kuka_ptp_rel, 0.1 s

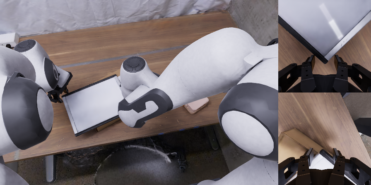R joints 5 10 22 -145 -8 157 110, 410 -25 83, 2 3 -100, -85 53 0, 42. L joints -6 20 10 -128 -10 146 88, 542 278 81, -2 -4 -100, -85 53 0, 42. Camera 32 27 897, 48 -10 -87, -21 -98 0

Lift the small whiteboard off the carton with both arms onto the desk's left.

R: PTP_REL {A1 -0.09, A2 -0.52, A3 0.26, A4 0.05, A5 0.51, A6 -0.46, A7 -0.34}
R: GRIP(42.1)
L: PTP_REL {A1 -0.07, A2 -0.41, A3 0.03, A4 -0.07, A5 0.11, A6 -0.34, A7 -0.19}
L: GRIP(41.8)
